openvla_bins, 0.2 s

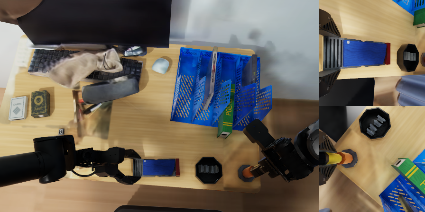R 322 200 911, 0 34 94, 81 -55 20, 22. L -80 228 1038, 64 25 73, 2 94 -33, 64. Camera 1071, 0 -34 -94

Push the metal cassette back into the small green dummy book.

128 130 132 128 128 128 0 128 128 128 128 128 128 54
